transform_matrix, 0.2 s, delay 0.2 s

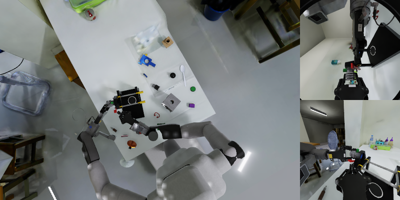R 452 142 128, 92 40 1, 40 -92 0, 0. L 527 160 149, 41 -91 0, -1 -1 -100, 40. Camera 352 -34 1318, 5 -2 -100, -55 -84 -1
right matrix: -0.005 0.400 0.917 0.452 -0.005 -0.917 0.400 0.142 1.000 -0.002 0.007 0.128; gripper: 0.000
left matrix: -0.913 -0.005 0.407 0.527 -0.407 -0.005 -0.913 0.160 0.007 -1.000 0.003 0.149; gripper: 0.040

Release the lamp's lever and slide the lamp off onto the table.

right matrix: -0.001 0.400 0.916 0.439 -0.004 -0.916 0.400 0.137 1.000 -0.003 0.003 0.123
left matrix: -0.915 -0.003 0.403 0.528 -0.403 0.004 -0.915 0.163 0.001 -1.000 -0.005 0.150; gripper: 0.000
